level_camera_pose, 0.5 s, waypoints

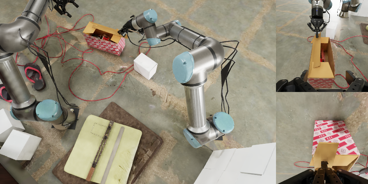R -117 927 827, -66 71 25, -36 0 -93, 1. L -401 818 890, 66 71 -26, -36 0 -93, 88. Camera 1099, 1 93 38, 100 -1 0
R471732457434571525464500407001 L400704472566571474464500407088

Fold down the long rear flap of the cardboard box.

R470733457434571525464500407000
